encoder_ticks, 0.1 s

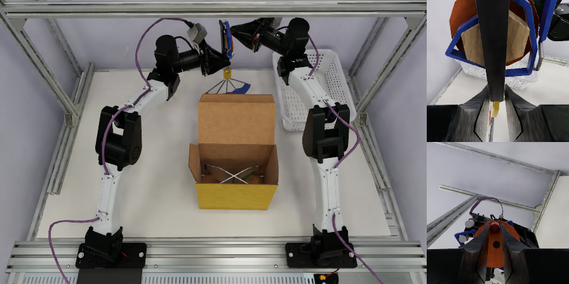R joints 9 140 126 27 -49 90, 596 -58 345, 51 85 16, 24 4 -97, 14. L joints -19 135 114 30 54 -15, 550 -33 269, 29 -95 8, -95 -28 14, 18. Camera -167 1 954, 51 1 -86, 0 -100 -1
2150,3640,3485,2358,1489,3066,14,1827,3586,3343,2392,2660,1881,18

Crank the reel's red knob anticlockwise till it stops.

2141,3571,3436,2341,1532,3068,0,1823,3624,3365,2402,2715,1903,0
